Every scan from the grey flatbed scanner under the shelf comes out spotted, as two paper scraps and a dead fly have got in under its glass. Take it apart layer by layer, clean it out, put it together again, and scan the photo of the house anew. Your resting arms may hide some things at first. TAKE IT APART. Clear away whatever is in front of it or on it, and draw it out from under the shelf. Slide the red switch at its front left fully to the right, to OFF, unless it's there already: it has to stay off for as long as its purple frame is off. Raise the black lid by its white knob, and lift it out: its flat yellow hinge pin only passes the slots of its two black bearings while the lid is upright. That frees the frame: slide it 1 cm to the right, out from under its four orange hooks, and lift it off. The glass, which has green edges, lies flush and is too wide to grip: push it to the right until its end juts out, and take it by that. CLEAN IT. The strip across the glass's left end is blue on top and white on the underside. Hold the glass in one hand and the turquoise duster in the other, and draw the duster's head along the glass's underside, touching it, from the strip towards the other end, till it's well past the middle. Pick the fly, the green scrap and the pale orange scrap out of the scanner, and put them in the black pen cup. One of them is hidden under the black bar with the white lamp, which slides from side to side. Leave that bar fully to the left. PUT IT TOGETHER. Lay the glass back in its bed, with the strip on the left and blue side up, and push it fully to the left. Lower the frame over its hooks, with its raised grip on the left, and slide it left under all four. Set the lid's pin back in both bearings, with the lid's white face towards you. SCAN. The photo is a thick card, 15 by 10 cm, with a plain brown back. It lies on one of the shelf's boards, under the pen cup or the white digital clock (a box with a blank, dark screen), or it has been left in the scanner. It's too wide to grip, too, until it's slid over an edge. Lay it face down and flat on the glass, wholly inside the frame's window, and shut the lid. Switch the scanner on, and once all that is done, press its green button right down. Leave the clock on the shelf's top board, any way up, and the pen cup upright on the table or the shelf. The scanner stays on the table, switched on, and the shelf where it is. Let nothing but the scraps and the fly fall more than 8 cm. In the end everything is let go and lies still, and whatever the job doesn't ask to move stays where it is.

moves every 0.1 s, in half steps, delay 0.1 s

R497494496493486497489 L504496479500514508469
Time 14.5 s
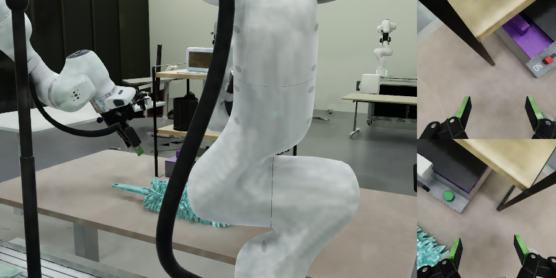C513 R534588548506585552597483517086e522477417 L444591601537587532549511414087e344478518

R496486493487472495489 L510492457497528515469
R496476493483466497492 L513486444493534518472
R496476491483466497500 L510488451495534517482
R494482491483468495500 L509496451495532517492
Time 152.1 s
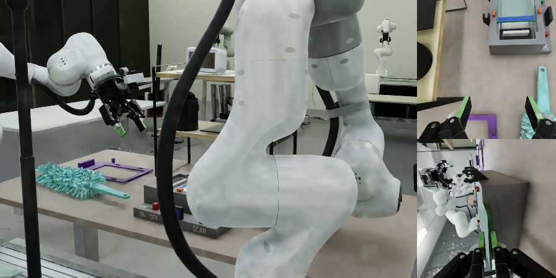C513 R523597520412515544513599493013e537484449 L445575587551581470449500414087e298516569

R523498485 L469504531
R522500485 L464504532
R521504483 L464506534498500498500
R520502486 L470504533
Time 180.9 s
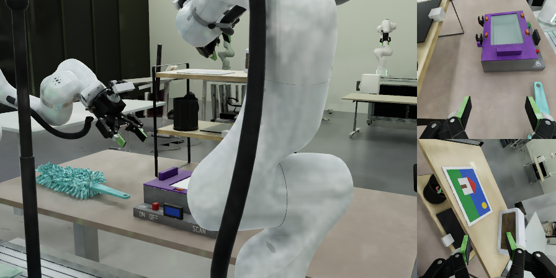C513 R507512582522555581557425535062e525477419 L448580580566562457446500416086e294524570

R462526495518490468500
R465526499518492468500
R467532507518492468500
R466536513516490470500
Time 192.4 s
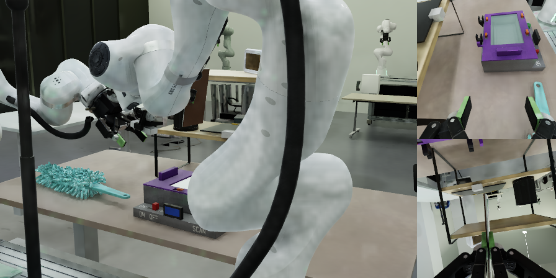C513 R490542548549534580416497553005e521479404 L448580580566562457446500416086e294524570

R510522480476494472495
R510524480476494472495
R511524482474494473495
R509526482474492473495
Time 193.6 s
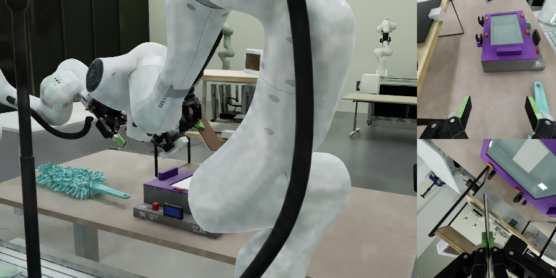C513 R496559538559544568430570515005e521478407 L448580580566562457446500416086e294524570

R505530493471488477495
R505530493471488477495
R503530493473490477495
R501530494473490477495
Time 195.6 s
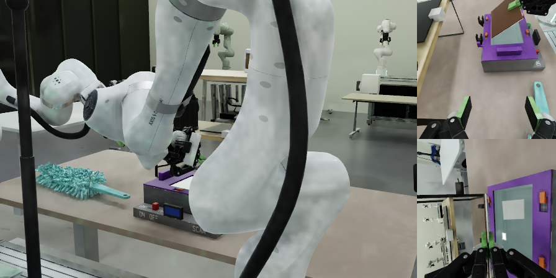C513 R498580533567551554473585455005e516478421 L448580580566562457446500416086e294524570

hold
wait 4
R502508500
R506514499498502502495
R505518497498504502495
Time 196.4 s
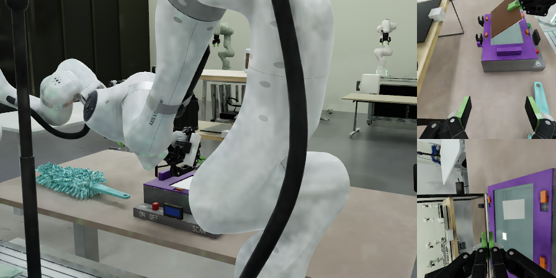C513 R499581533567551554472585455005e516478422 L448580580566562457446500416086e294524570

R504516497
R500516498
R498514498
R498512500
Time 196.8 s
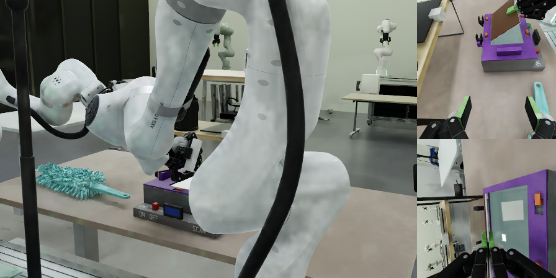C513 R499584533568551553471584455005e515478424 L448580580566562457446500416086e294524570

R498506500
hold
hold
hold
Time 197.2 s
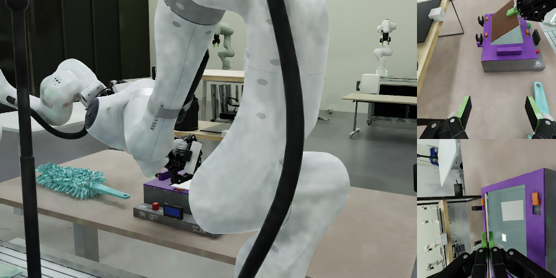C513 R499585533568551553471584455005e515478425 L448580580566562457446500416086e294524570

hold
R500500500500500500520
R500500500500500500520
R500500498500500500519
R500500498500500500510
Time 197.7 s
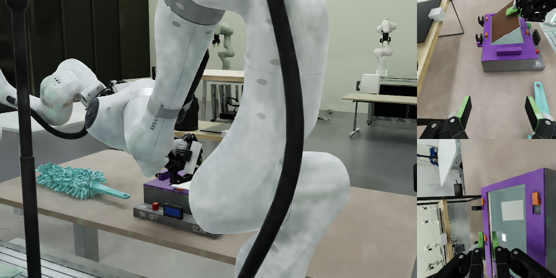C513 R499585533568551553471584455024e515478425 L448580580566562457446500416086e294524570

R496510491493500506500
R491520484487500509500
R487520478486500509500
R487518476487500509500
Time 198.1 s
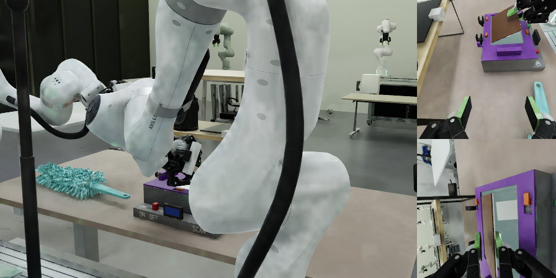C513 R497588530565558549468580449025e515478424 L448580580566562457446500416086e294524570

R482510471491500506500
R481502467
R479500466
R481500467
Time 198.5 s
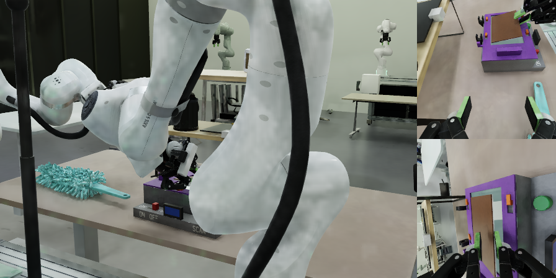C513 R493589525563561547466577446025e516478421 L448580580566562457446500416086e294524570

R490474480
R496446489
R499428494
R496434493
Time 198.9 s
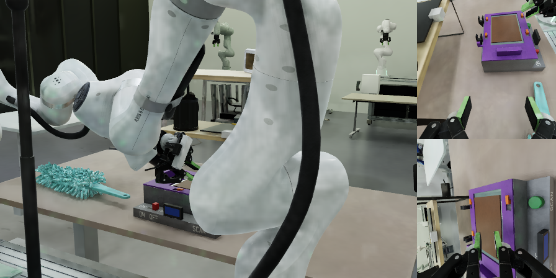C513 R492580522563561548466577447025e519478415 L448580580566562457446500416086e294524570

R496440493
R496438493
R499464494
R499492496
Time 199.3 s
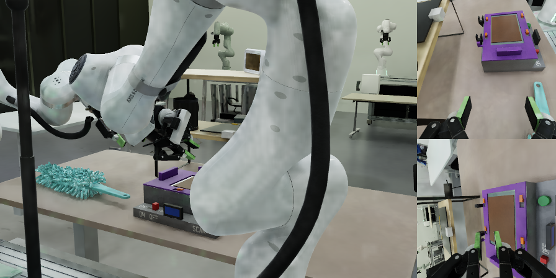C513 R491568521563561548466577447025e522478409 L448580580566562457446500416086e294524570

R500510498
hold
hold
hold
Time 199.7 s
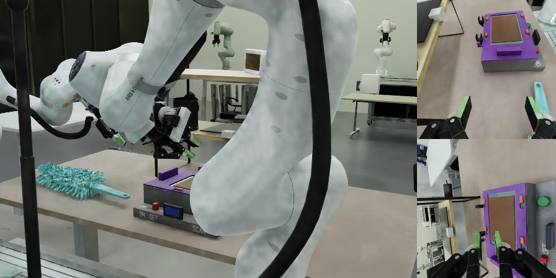C513 R491569521564561547466577446025e522478409 L448580580566562457446500416086e294524570

hold
R506496517510508510535
R511490533523514522535
R515488544526514525532
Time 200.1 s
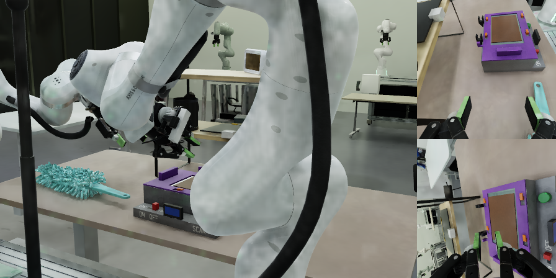C513 R492568524562562548456578455037e522478409 L448580580566562457446500416086e294524570

R516488540523514524522
R514490538523514524513
R512488540525514523500
R514488540525514523500
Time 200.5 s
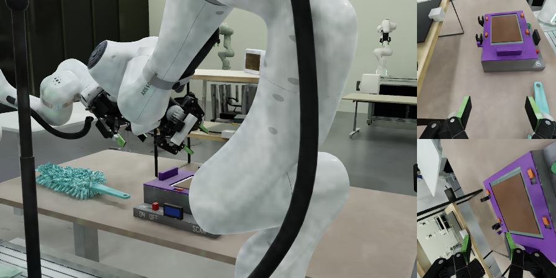C513 R495565533556564553438575475060e523478408 L448580580566562457446500416086e294524570

R514488538526514525500
R514488540526514525500
R514488540525514523500
R512490540523514524500
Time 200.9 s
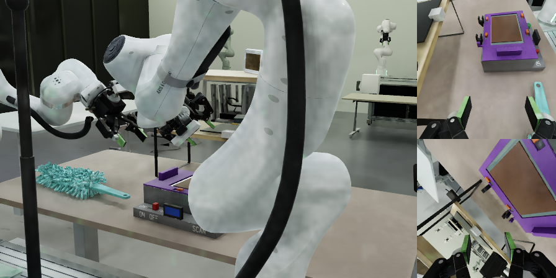C513 R498563541550563559423564496060e523478408 L448580580566562457446500416086e294524570

R513490542523514524500
R513488542525514523500
R513490542525514523500
R512490540526514525500
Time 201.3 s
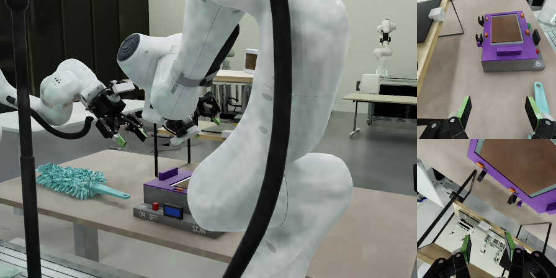C513 R501560549546561565414548516060e523478410 L448580580566562457446500416086e294524570

R513488542526514525500
R511488543525514523500
R513490542523514524500
R513492546523514524500
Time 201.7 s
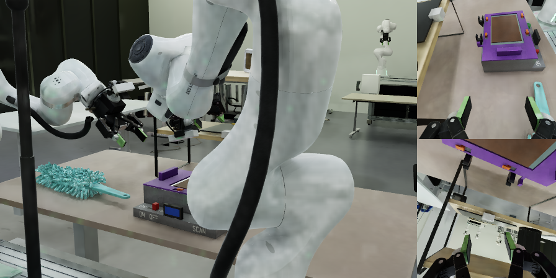C513 R503558558542557571409527533060e522478414 L448580580566562457446500416086e294524570

R516492548525514523500
R519504555525514523500
R522514559520512520500
R518514547513508514500
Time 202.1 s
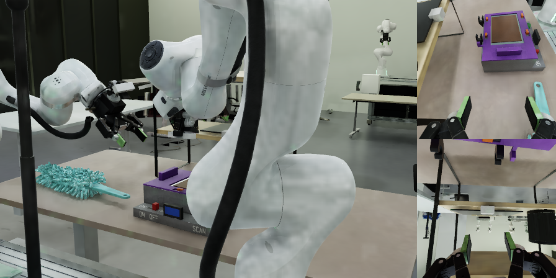C513 R508558568541551575411504546060e521477420 L448580580566562457446500416086e294524570

R511516534507504507500
R509518525
R515524523
R511516524
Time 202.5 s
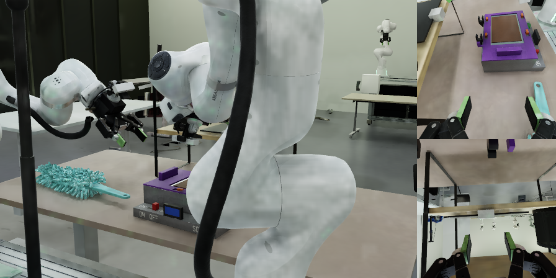C513 R511562574541550576412501548060e520478428 L448580580566562457446500416086e294524570

R506512517
R505510513
R504510511
R506508511502500502500
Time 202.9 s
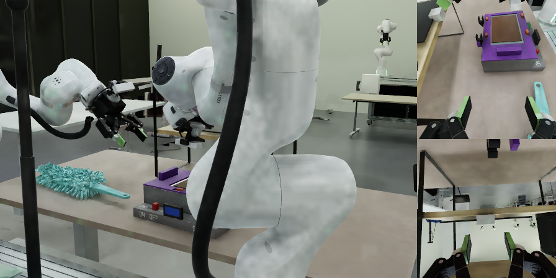C513 R512564577541550576412501548060e520478432 L448580580566562457446500416086e294524570

R504510511
R505510513
R504506509
R501500504
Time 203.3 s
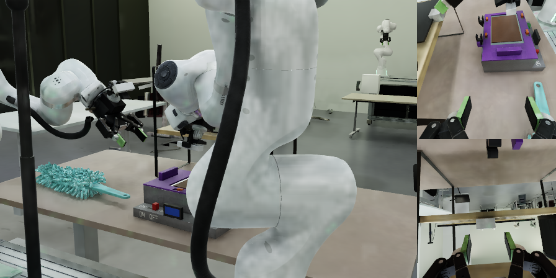C513 R513566579541550576412500548060e520479434 L448580580566562457446500416086e294524570

hold
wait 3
R506508509
R511516514
R512520520500498502500
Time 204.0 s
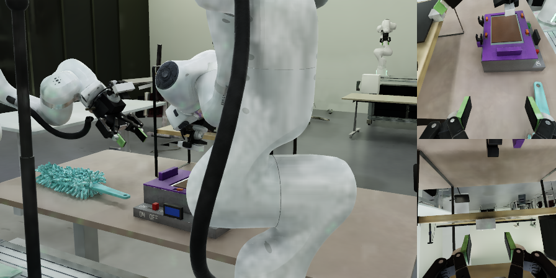C513 R514567580541550576412500548060e520479436 L448580580566562457446500416086e294524570

R507510513
R504506509
R504508507
R504512511
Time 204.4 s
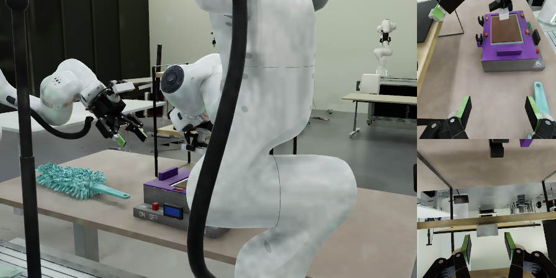C513 R515569582540550577412499547060e520480439 L448580580566562457446500416086e294524570

R507510513
R505510513
R504508509
R501506506
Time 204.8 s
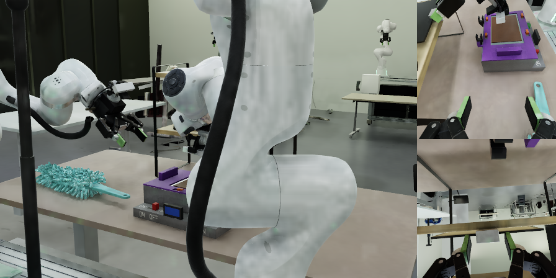C513 R516571584540550577412499547060e520480441 L448580580566562457446500416086e294524570

hold
hold
hold
R500500502500500500460
R500500502500500500460
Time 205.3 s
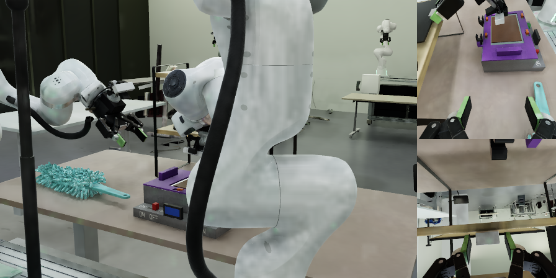C513 R516571584540550577412499547056e520480441 L448580580566562457446500416086e294524570

R500500502500500500460
R500500502500500500460
R500500500500500500462
R500500500500500500462
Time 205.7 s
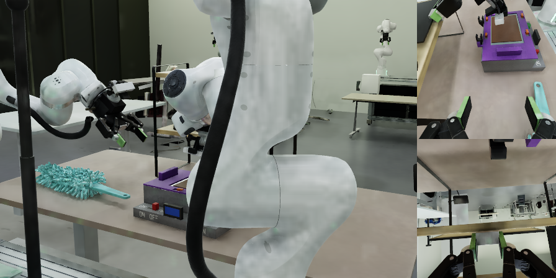C513 R516571584540550577412499547037e520481441 L448580580566562457446500416086e294524570

R500500500500500500463
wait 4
R494476491505500495490
R490452480511500492490
R475432448504502497490
